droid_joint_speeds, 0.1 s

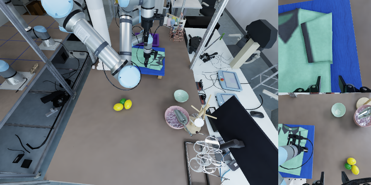R joints 75 -44 134 -166 132 22, 421 -366 523, 0 0 -100, -1 -100 0, 42. L joints -27 -164 -62 -88 -108 -59, 443 -153 129, 0 0 -100, -19 -98 -1, 42. Camera 416 -1127 1000, -3 57 -82, 100 6 1

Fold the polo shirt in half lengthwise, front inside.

[0.00, 0.00, 0.00, 0.00, 0.00, 0.00, 0.52, 0.00, 0.00, 0.02, -0.02, 0.00, 0.00, 0.52]
